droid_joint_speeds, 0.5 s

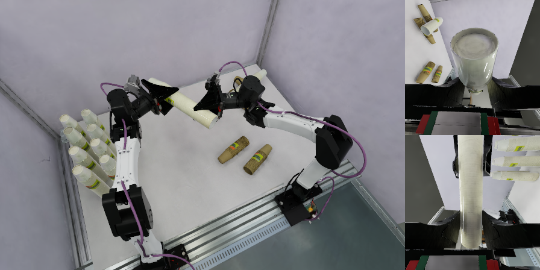R joints 23 91 67 34 -51 99, 331 3 376, 27 96 10, 0 10 -99, 46. L joints -14 106 92 13 58 -87, 426 42 382, 31 -95 1, -5 0 100, 50. Camera -98 181 1002, 47 -22 -86, -43 -90 0

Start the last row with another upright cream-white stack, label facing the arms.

[0.00, 0.00, 0.00, 0.00, 0.00, 0.00, 0.63, 0.00, -0.01, -0.01, -0.01, -0.02, 0.00, 0.62]
